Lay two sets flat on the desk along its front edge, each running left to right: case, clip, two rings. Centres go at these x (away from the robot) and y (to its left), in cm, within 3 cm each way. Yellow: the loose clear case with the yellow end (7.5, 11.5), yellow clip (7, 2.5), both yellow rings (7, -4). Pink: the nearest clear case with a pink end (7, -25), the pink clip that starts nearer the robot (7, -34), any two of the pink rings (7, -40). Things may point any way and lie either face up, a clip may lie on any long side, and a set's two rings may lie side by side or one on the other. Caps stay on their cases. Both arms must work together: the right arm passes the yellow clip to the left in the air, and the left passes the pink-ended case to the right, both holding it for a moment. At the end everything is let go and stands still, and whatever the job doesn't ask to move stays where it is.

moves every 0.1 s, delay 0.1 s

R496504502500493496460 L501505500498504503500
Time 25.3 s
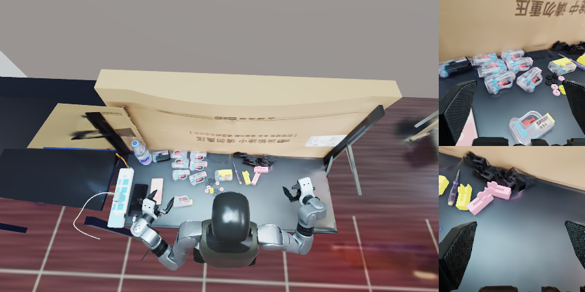C562 R585742333475560576595501531083e584739271 L445743322540525588591493460082e457750257

R492508505500486492460 L502510500496508506500
R489510506500481490472 L502515500495511508500
R488510507499479490491 L502516500495512508500e486486491
R488510507499479489500e508488496 L502516500494512508500e484484490
R488510507500479489500e510485496 L504514501495513508500
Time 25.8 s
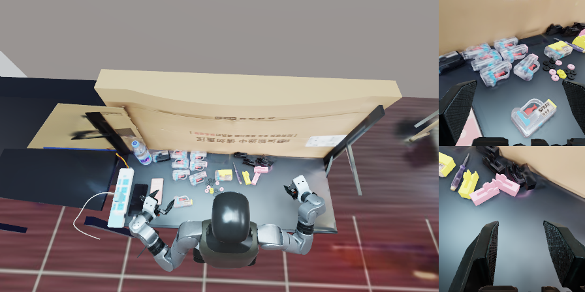C562 R582747335465566567584490554041e584738271 L446749322550537579585499447082e453747257

R486510507501479490500 L504513502497512507500
R486509508501479490500 L503515500496512508500
R488509508501480489500 L502515500495512509500e484485498
R489509507501480489500 L502515500495512509500e482481497
R490509507500480489500e508484508 L503514500495512508500
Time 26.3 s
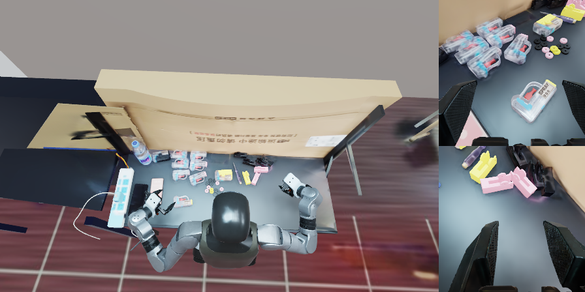C562 R576752338456572554561480577041e587733272 L448756322558550565573505432082e447742257

R491509507500480488500e509481509 L503512502497511507500
R489509507500479490500 L501513501496511508500
R487509508501479491500 L500513500495511508500e486485505
R489509507501480490500 L500513500495510508500e485482504
R491511506500480489500 L501511500497510506500
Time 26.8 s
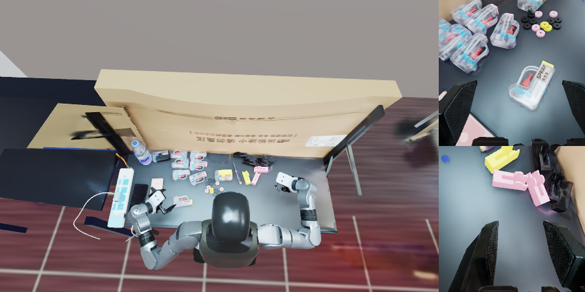C562 R571756341454579540531473591041e590728278 L449762322561562549559507419082e441737259

R492511506500480488500e502488517 L502510501498509505500
R492510507500480488500e502487518 L500510501497509506500
R492510506500480489500 L500510501497508507500e488484508
R490511507500480490500 L499509501497508507500e488482507
R492511506500481489500 L501507501498507505500
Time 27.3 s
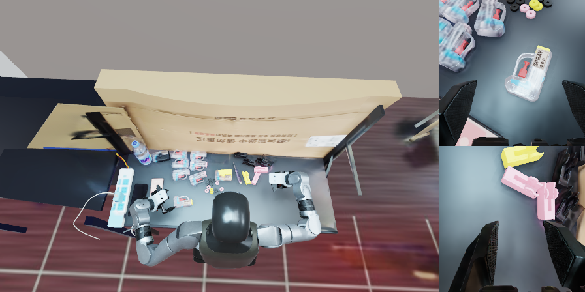C562 R567761344457587525497471596041e589725286 L449768321561570536545507411082e437732262

R492511506500480489500 L501507503498506504500
R493510506500480488500e494493521 L499506503498506504500
R492509508501480488500e494492521 L498507502498507505500e493489510
R492510507500481489500 L498507501498506505500e493488509
R492511507500481489500 L500505502499506504500
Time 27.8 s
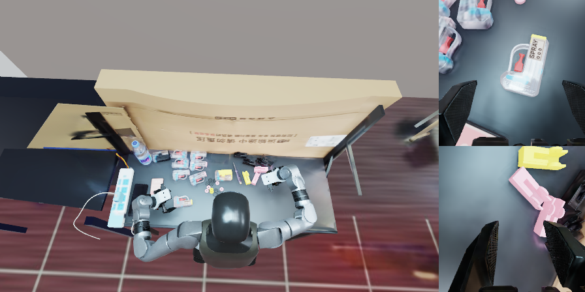C562 R562766347467593513464475590041e586724295 L450771321559576526535505406082e434729266

R493509507500481490500 L500505502499505503500
R494508507500482490500 L499504503499505504500
R497503506501489493500e495491513 L497502502499503504500
R497503506501490494500e495489512 L497502503500503504500e496491506
R494503505501489494500 L498502503500503504500e496490507
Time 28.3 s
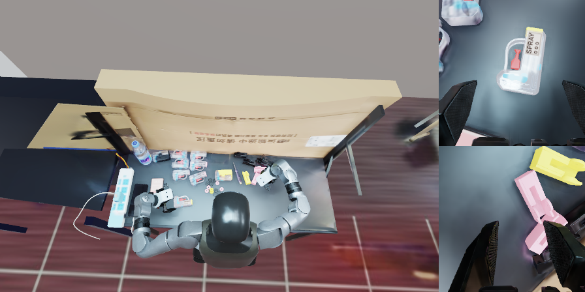C562 R561770348479598505441483579041e582724303 L450774321557579520528504404082e433727269

R492502505501491497500 L499501503
R494501506501491496500 L500501503500502501500
R495500508502490496500 L499500505500502502500
R495499508502491496500 L498500504
R497499507502492496500e494491510 L497501503500502503500
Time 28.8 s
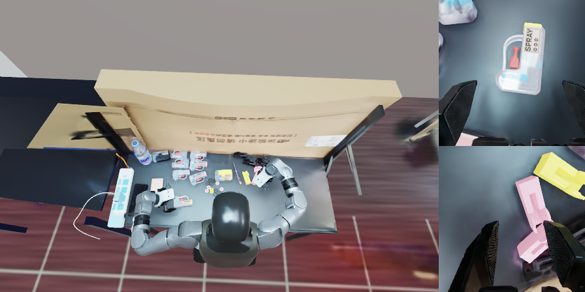C562 R558773349484599501429488570041e580723307 L451776321556581516523503403082e432725271

R495499507502492496500e493490510 L497501503500503503500
R494500506501492497500 L497501504500503503500e497494508
R494501505500492497500 L497501503500503503500e497493507
R494499507501492497500 L498500504
R497498507502495497500 L499499505501501501500
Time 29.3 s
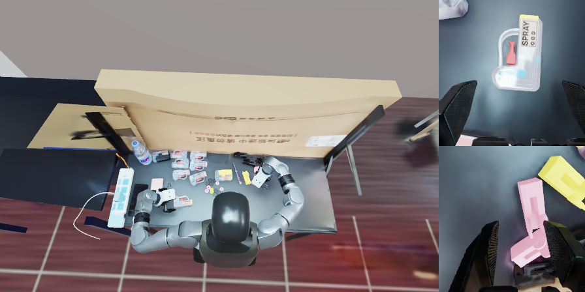C562 R556775350490600498421493561041e577721310 L451778320554583511518501402082e431724273

R497497507502495498500 L498499505
R495497507502494498500 L498499504501502502500
R494497508502493497500 L497500504500502503500
R495498508502493497500e492492508 L497500504500503503500
R495498508502494497500e493491508 L497500504500502503500
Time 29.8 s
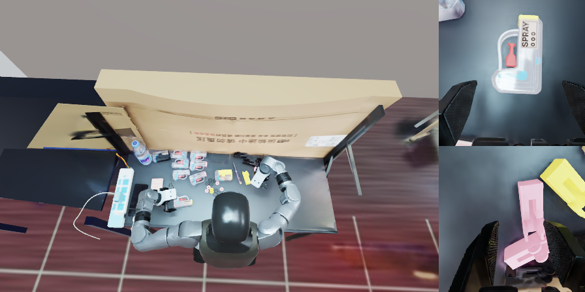C562 R555776351496600497415498553041e574721313 L451778321553584509515501401082e431724275

R496498506502494498500 L497501504500502503500
R494499505501494498500 L497501504500502503500
R493498507502493498500 L497501504500502503500e498495507
R495497508502494498500 L496500503500502503500e498494506
R497496507502496499500 L497498504
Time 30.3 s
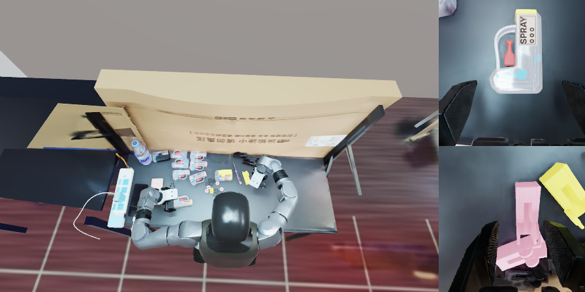C562 R554778352500600497411501545041e571720315 L451780320550587504511498401082e431724276

R498495506 L499497505
R497494506 L498496506
R496494506 L498496506
R496494506 L498497505
R497496504 L499497504
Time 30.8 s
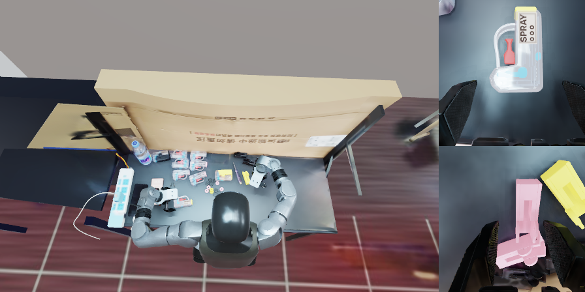C562 R554777353501600497410502544041e570720316 L451780321550587504511499401082e431723277

R498497503 L499498503
R499498502
R499499501
R500499501
hold
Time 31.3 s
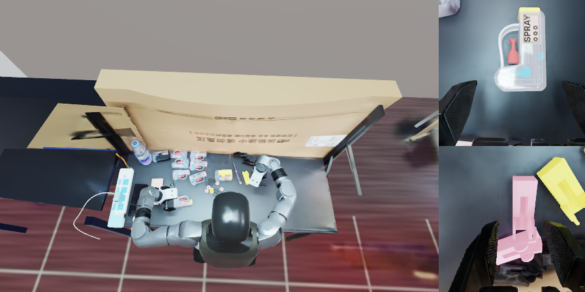C562 R554777353501600498410501544041e570720316 L450780321550587505511500401082e431723277

R500505503 L503503500500499500500
R499511505 L506507500
R501511505 L507508499500498500500
R504512503 L504511497
R504513500 L502512497
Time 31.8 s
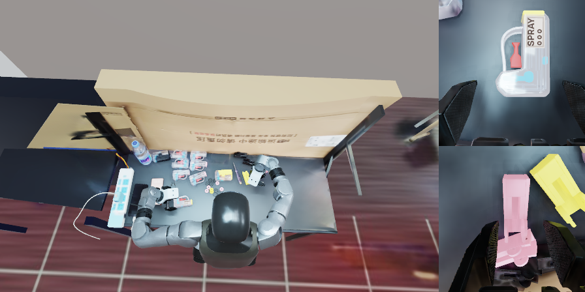C562 R553780355499600499410500544041e567721317 L452781322550586508513501401082e431724277

R503514499 L501514497
R503514499 L500513497
R504513498 L500511497
R505509498 L500509497
R505507498 L501507497
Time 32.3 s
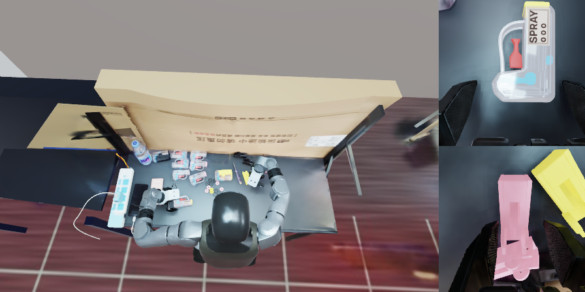C562 R553784356499600500410499544041e564722318 L452785322550586508513501401082e432727278

R504505497 L501505497
R503504497 L501504498
R503503497499500499471 L501503498499501500463
R503502498499500499471 L501503498499501500463
R503502498499500499484 L501502497499501500478
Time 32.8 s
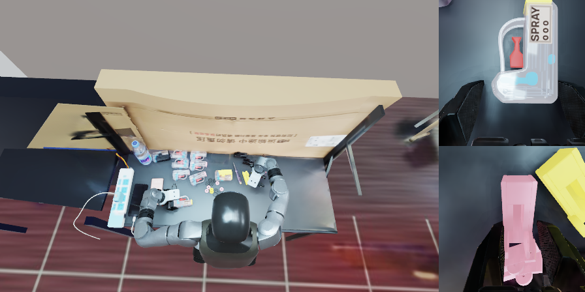C562 R553785356499600499410500544023e564723318 L452786322550586507513501401056e432727278

R504502498499500498490 L501502498500500500491
R503502498500500498490 L501502498500500500491
R502502498500500499490 L501502498499500500491
R501487498 L500487498
R502472498 L500471498
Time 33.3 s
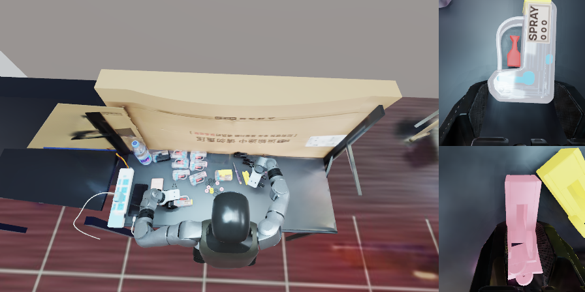C562 R554785355502600499410502543023e565722318 L452786321549587507513500401056e432726277

R497475500 L501473500
R491485502500500503490 L504483507503500498490
R493493503 L503493506503500498490
R494495503 L501496504
R495496503 L501496504
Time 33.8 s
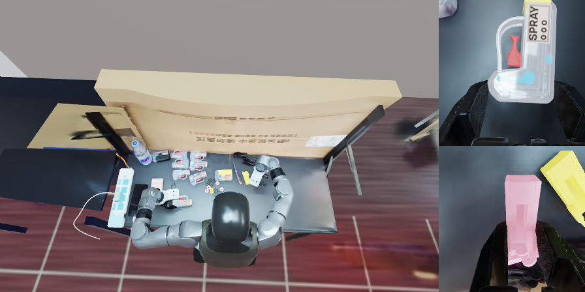C562 R555779354502600497410503544023e567720317 L452780321549587506513500401056e431722276

R495496503 L501496503
R496497502 L500497502
R497498501 L500498501
R499499501
hold
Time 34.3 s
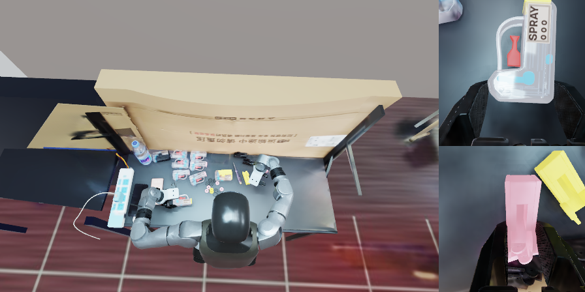C562 R553778355500600498410501544023e568720317 L452779322550586507513501401056e431722276

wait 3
R501500494 L496500500500501500490
R503500488 L493500499500503500490
R502500484500500501490 L489501499500504501490
R500500483 L489503497499504501490
R500500483500501502490 L489504496499504501490
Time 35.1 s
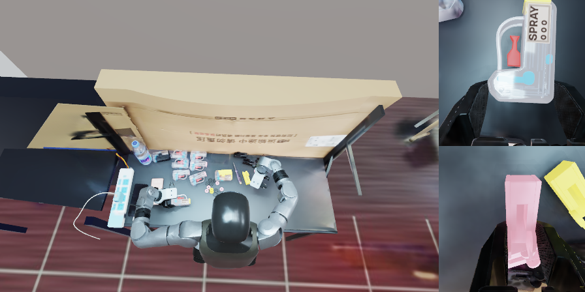C562 R555778350500600498410501544023e573720314 L449778322550586506509502400056e431723277

R500500483 L489503496499504500490
R500500484 L489503496500504500490
R499500489 L492503496500503500490
R500500488500501501490 L493504496499503501490e499497505
R502500486 L492505497499503501490e500497508
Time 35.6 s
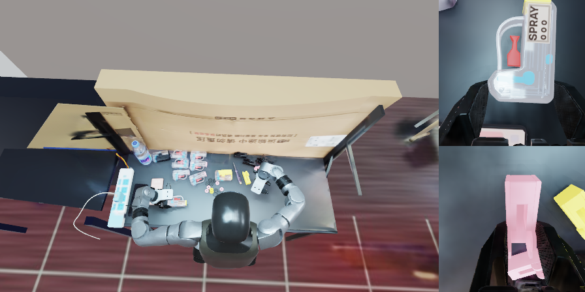C562 R556778344499600498411500545023e579720308 L445779320550586503503502400056e431724279

R503500483500502501490 L491506497499503500490
R501500486 L492506497499502499490
R501500486 L492506496499503500490
R501500485500501502490 L492508495499503501490
R502501484 L491509495499504501490
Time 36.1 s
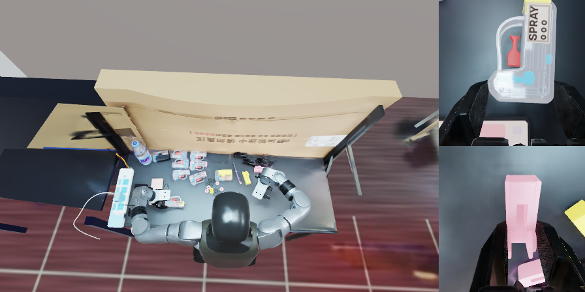C562 R558779338499600498412500547023e583719304 L442780320551586502499503400056e432725282

R500500486 L492509495499503501490
R501500486501501502490 L495509496e501499508
R502500484 L497509496e500497507
R503501483500502501490 L500508497
R501501486 L500508497
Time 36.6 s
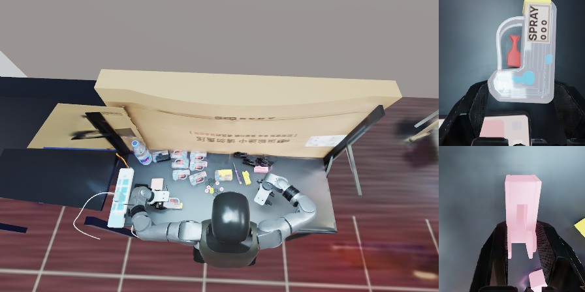C562 R559779331497600498413498549023e587718298 L440783320550587500495502400056e432726284

R502501486 L500506498
R503501485 L500505499
R503501483500501501490 L499505498
R502501486 L500504499
R502501485 L500504499499500500520
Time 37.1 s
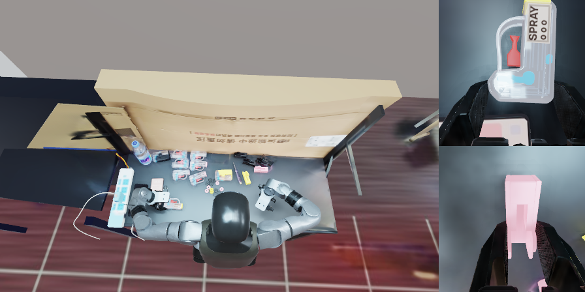C562 R559779324496600497414498550023e589716294 L440785319550586500496502400056e433727285

R503502485501501501490 L500503499499500500520
R505503483 L499503498499500500513e499496505
R503503486 L499503497e499495504
R503503485 L500502498
R503503484500501500490 L500502498
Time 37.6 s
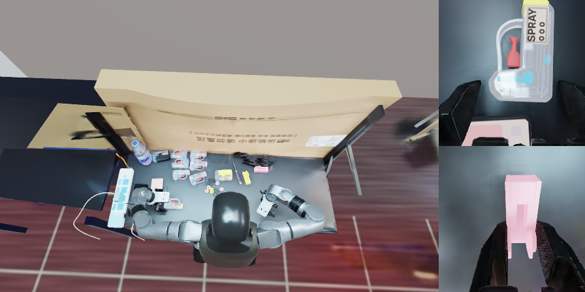C562 R560779319494600499415496552023e591713289 L441785319551586499495502400075e433726286

R505503482
R503503484
R502506489 L500494501
R501509492 L500488502
R502512494 L502484502
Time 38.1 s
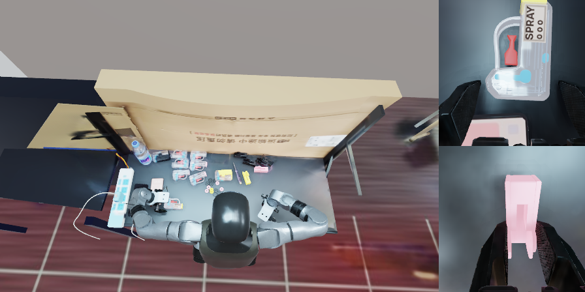C562 R561780314494600500415495553023e592711286 L440784319550587499496501400075e432724286

R503513494 L503483503
R503511495 L503485503
R503508495 L505486505500499500500
R502507495 L506485506
R502507495 L506484507500498500500
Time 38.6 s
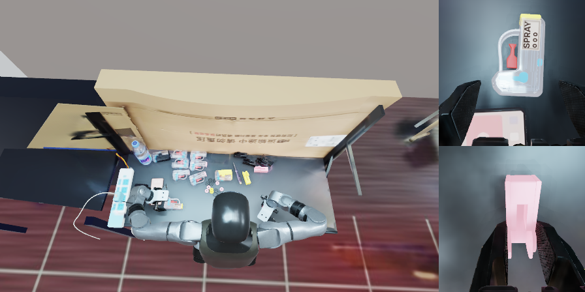C562 R561783314494600500415495553023e592713287 L441778320549587498497500400075e431719285

R502506495 L506487506
R502505494498500500520 L508492509501497500478e500487503
R502505494498500500520 L511495512501497501478e500490504
R501505494498500500513 L510498509500497501488
R501504493 L510500508499496500500
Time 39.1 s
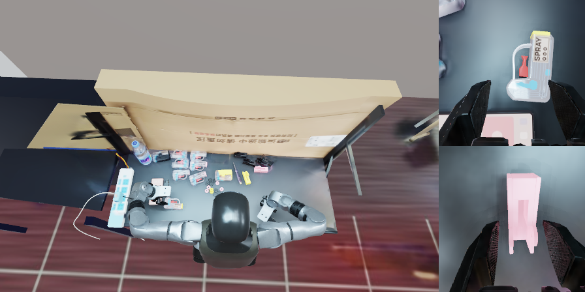C562 R561784315494600500415495553041e592713287 L444774323549587501500501400053e431714285

R501503493 L510498512500496501500
R501503494 L509498511500497501500
R502497494 L507499508
R501490496 L504500506500498501500
R500485497 L504500505
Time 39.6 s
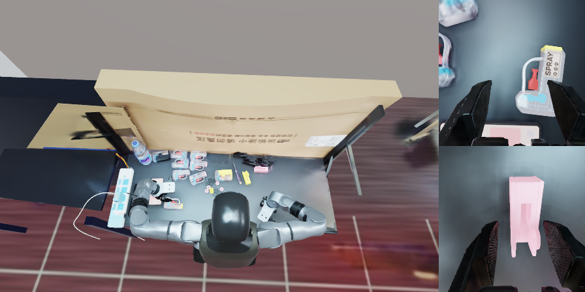C562 R562783314495600499415496553041e592712286 L448773327548588503505500400053e431713286

R497483498 L505500505
R498483498 L505499506500499501500
R497483498 L505499506
R498486499 L504500504
R495487500499500501490 L505500506501499502500
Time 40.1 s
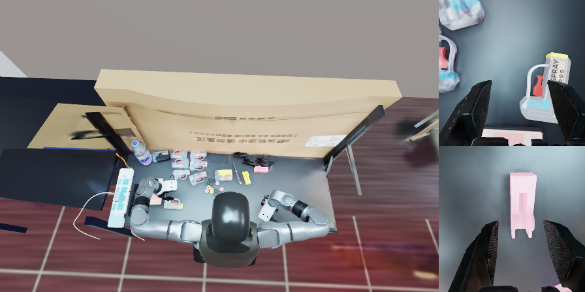C562 R562776314494600499415496553041e592708285 L450773329547588503507500400053e431714287

R492487502499501501490 L506500507501498502500
R490486503499501501494 L508500509
R491487502 L507500509500498501500
R489490503498502501500 L507500509500498501500
R487492504497502501500 L507500508500498502500
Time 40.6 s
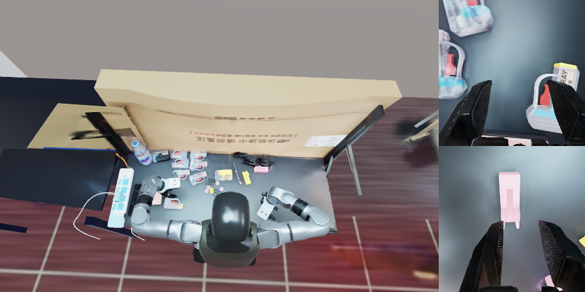C562 R558771315494600498415496553032e592707287 L453773332546589505511500401053e431715288

R485493505497502501500 L508500509500498502500
R489494504 L507500508
R489496505 L506500508500498501500
R488497506498502501500 L506500508
R485498507498502501500 L508500509501498502500
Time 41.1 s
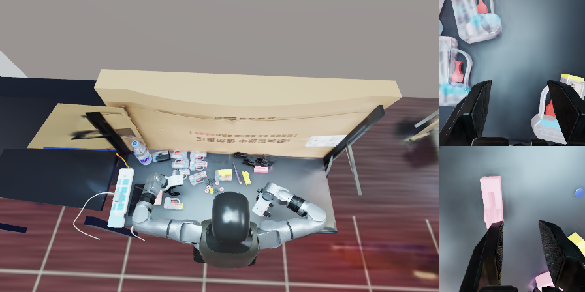C562 R552769318492600496416496554032e590711292 L456773335545589506514499401053e432717290

R486499507498503501500 L508500509
R486500507498503501500 L507500509500498502500
R487500506497503500500 L507499510
R487499506497503500500 L507499509501498502500
R487499506497502500500e491499516 L507499508
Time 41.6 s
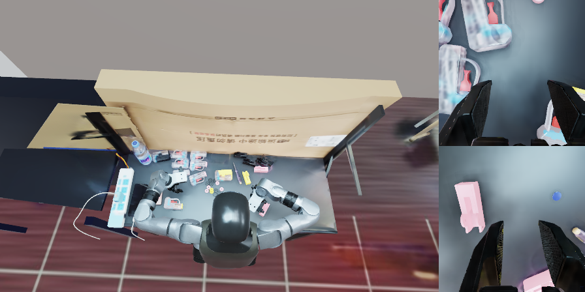C562 R545768321491599494417496556032e587715298 L459773339543590507518499402053e433719293

R487500506498502500500e491497516 L507499508501499502500
R486502505497502501500 L507499509
R486503504496503501500 L506499509501499501500
R486501507497503501500 L506499509501498501500
R486500508498503500500 L506498509
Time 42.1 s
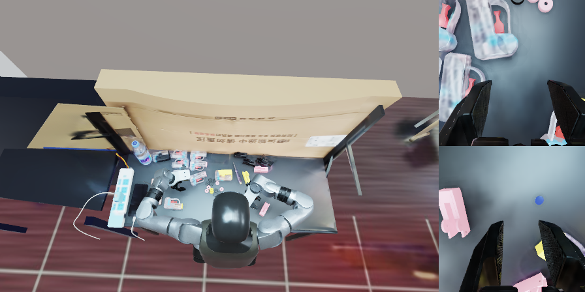C562 R539768325490599491419497558032e583716305 L462774341543590507520498402053e434720295

R486499507498502501500e488495514 L506498509501498502500
R491499505e492491510 L505498507
R491500504 L504499506
R488502503497502501500 L505498507
R484500507498502501500 L506498509502500501500
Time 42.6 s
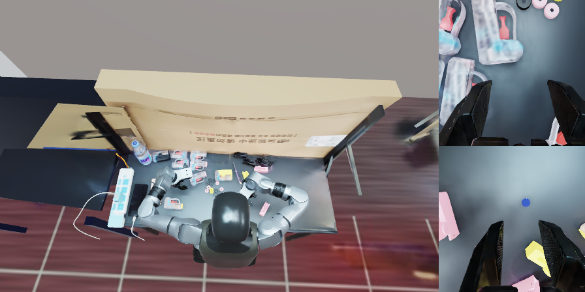C562 R534769327489599489420498559032e579715310 L464774343541591507523498403053e435721297

R484499508498503501500 L505498509
R485498509498503501500e486494512 L505498508502498502500
R485498509498502501500e486492512 L505498508
R485499508498502501500 L506498509
R490501504 L505497508
